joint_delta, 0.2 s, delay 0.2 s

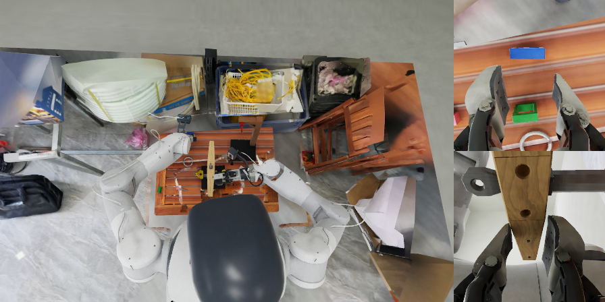R joints -58 -49 22 -92 46 -13 51, 294 60 229, -16 99 0, 0 0 -100, 31. L joints 34 -56 -1 -71 3 30 -30, 550 217 64, 50 -4 -86, -8 -100 1, 46. Camera 73 3 1325, 30 1 -95, 4 -100 0

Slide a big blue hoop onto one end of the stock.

R500500500500500500500482 L502464506569502466504511
